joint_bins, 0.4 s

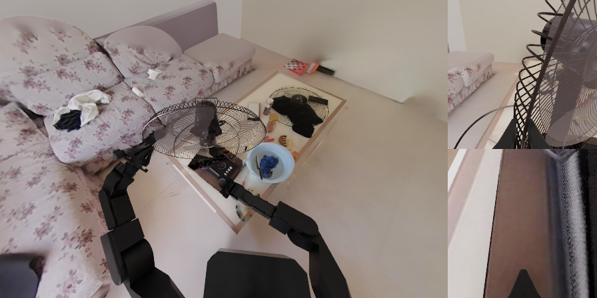R joints -69 -9 85 -52 -69 -3 35, 664 244 50, 39 64 -67, 85 -52 0, 0. L joints 77 -57 -35 35 78 -56 -32, 704 530 399, 87 -49 4, -49 -87 1, 9. Torso joints 280. Base. Camera 419 162 908, 50 8 -86, 8 -100 -4

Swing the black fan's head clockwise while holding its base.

128 128 128 128 128 128 128 0 128 129 128 128 128 128 128 93 128 128 128 128
